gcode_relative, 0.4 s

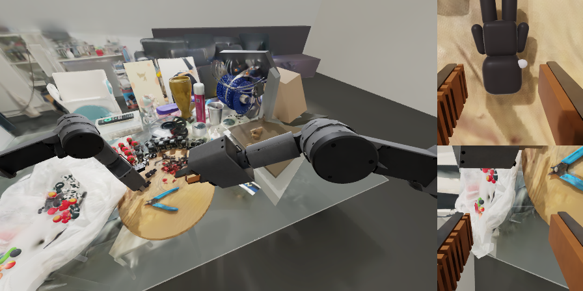R 517 80 224, 10 84 -53, 16 -54 -83, 36. L 607 294 48, 12 -10 -99, -60 -80 1, 32. Base. Camera 297 0 529, 74 0 -67, 1 -100 0

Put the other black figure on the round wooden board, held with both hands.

T1 G91 G1 X0.0 Y0.0 Z0.0 A0.0 B0.0 C0.0 S35.5
T2 G91 G1 X-0.3 Y0.7 Z23.3 A0.0 B0.0 C0.0 S67.1
